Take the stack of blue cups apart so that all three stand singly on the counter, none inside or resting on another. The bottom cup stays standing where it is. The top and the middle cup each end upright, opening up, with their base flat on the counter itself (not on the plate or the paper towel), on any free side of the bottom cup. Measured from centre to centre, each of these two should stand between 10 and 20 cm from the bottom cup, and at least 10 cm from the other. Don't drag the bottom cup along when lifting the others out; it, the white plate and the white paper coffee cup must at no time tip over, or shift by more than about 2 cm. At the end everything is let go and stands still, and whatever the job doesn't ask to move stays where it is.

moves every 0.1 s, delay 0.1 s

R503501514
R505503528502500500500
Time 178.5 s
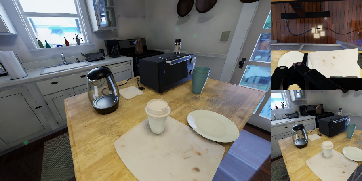C526 R565511283511598483418499442087e653425223

R508504543
R509505552503499500500
R509504554
R508503555503498499500
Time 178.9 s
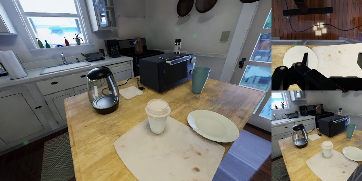C526 R567513293510599486418500443087e651424225

R507502555503498499500
R507502555503498499500
R504500541
R505500542501499499492
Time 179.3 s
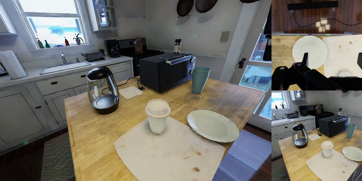C526 R570515307510599489418502443087e646423230

R505500545502498499492
R507501551503498499494
R505501541
R506501543502499499494
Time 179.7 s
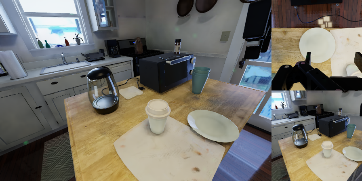C526 R572516318510599492418504443079e643422235

R506501546502498499494
R507501552503498499495
R506501542
R506501543502499499494
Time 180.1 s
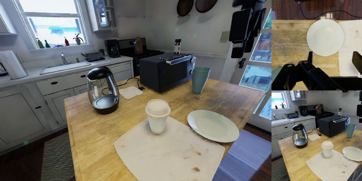C526 R574517329510599494418505443073e639422241

R506501546502498499494
R507501552503498499500
R506501543
R507502544502498499495
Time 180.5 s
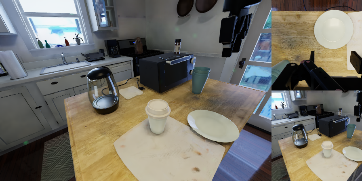C526 R575518340510599496418506443067e636422247

R507502547502498499495
R508501552503498499500
R507500543
R507501545502499499494
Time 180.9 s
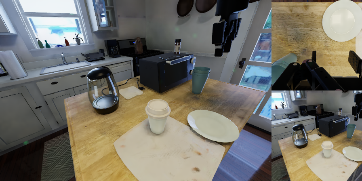C526 R577519352510599499418508443061e633423253

R507502547502498499494
R508502553503498499495
R507501543502498499500
R507503545502498498494
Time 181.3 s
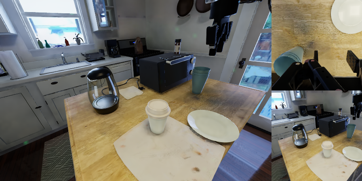C526 R579520363510599501418509443055e630424260

R507504547503498498494
R507505553503498499494
R506504543503498499500
R507508544503498499494
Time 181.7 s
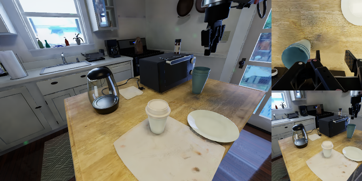C526 R581522374510599503418510443049e627427267

R508511546503498499494
R508513550503498498500
R507510541502499498500
R507515539502499498495
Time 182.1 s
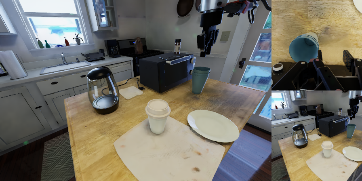C526 R583526385510599506418512444043e625430274

R505518536502498499495
R506519534502498499500
R506516530502498499500
R505515524
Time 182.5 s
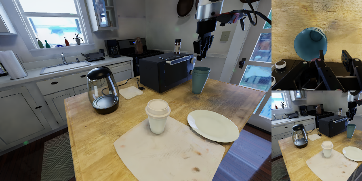C526 R584532393511599507418513444038e622433281

R503513519
R503511515
R503509513
R503507512
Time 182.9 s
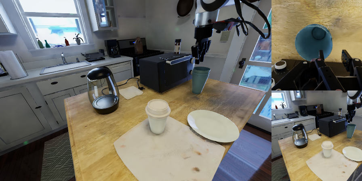C526 R585537396511599507418513444038e621436285

R503505512
R503505511
R503505510
R504505509
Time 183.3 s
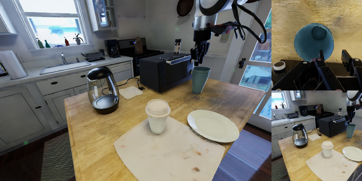C526 R585540397511599507418513444038e621437286

R504502509
R504500508
R504498508
R503497508
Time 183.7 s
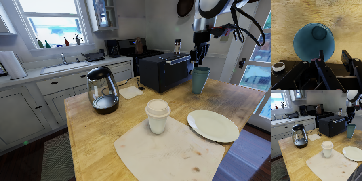C526 R585542397511599507418513444038e620437287

R503497508
R503497507
R503498507
R503499505
R502500503
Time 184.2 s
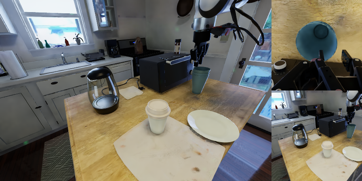C526 R585541399511599508419514443038e620438287

hold
hold
hold
hold
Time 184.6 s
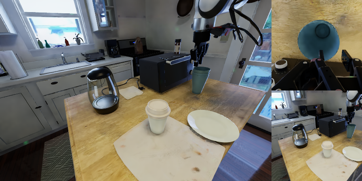C526 R586541400511599508419514443038e620438288

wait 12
R497502491
R494504483
R495512483
R497519484
R500520489
R502519494
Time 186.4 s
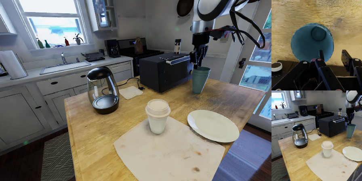C526 R584544397512599507420514441038e620438287

R502516497502502501491
R501514500502502501491
R501511501502502501490
R501508502502502501500
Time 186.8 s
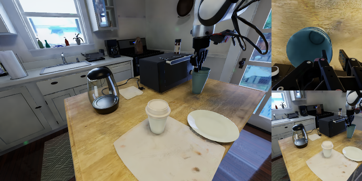C526 R585548395512599507421514441028e619438287

R501506502502503501494
R501505502502503501500
R501504501502503501494
R501504501502502501500
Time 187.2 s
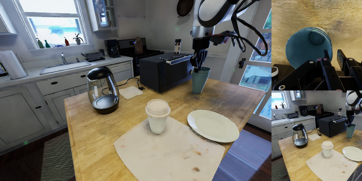C526 R585549395512599507420514441022e619438288

R501504501502502500495
R501503500
R500501500501501500495
hold
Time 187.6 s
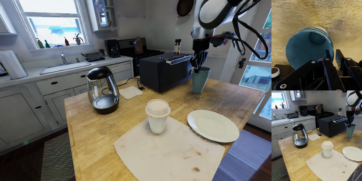C526 R585550396512599508419514443016e619438288

R500499499500500500495
hold
R500499499500500500493
hold
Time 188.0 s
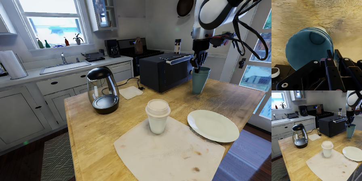C526 R585550396512599508419514443010e619438288

R500499499500500500490
R500499499500500500493
R500499499500500500495
hold
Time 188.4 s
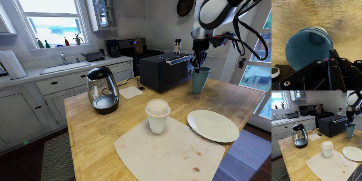C526 R585550396512599508419514443002e620438288

R500496499
R500494499
R500484499
R500475499
R500458498
R501445497
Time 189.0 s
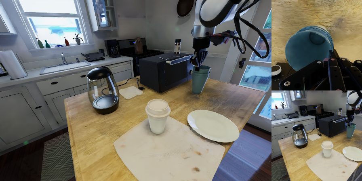C526 R585547396511599510419515443002e620437286

R500435498
R499430498
R498438498
R498448499498498499498
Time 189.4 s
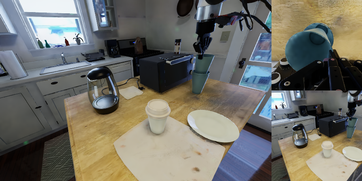C526 R586529396511599510418515445002e623434281

R498469499497497499498
R497485500497497499498
R497496500497497499498
R497499500497497500498
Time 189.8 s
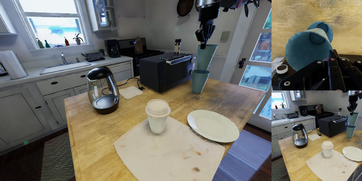C526 R586519396512599510418515446002e624432279

R497499501497497500498
R497499501497497500498
R496499502498497500498
R496500502
